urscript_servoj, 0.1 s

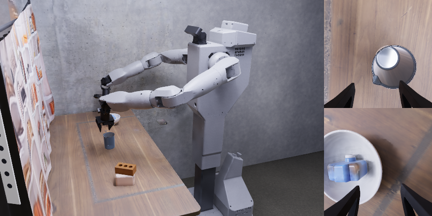R joints -71 -65 91 64 -53 -44 50, 642 -523 115, 16 33 -93, 49 -85 -21, 50. L joints 75 18 -89 -59 24 41 58, 725 -40 145, 3 -30 -95, -99 -13 1, 56. Torso joints -193. Base. Head 0 54. Camera 953 1668 905, -32 -88 -34, -94 34 0
servoj([-1.2342, -1.1345, 1.5947, 1.1126, -0.9219, -0.7654, 0.8696]) # right
rq_move(113) # right
servoj([1.3066, 0.3198, -1.5605, -1.0332, 0.4217, 0.7098, 1.0107]) # left
rq_move(96) # left
set_torso([-0.193])
set_base([0.000, 0.000, 0.0000])
set_head([0.0000, 0.9476])

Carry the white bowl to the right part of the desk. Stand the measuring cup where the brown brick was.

servoj([-1.2823, -1.1759, 1.5947, 1.1468, -0.8936, -0.7925, 0.9168]) # right
rq_move(0) # right
servoj([1.3490, 0.3581, -1.5543, -1.0871, 0.4255, 0.7410, 1.0360]) # left
rq_move(0) # left
set_base([0.000, 0.000, -0.0004])
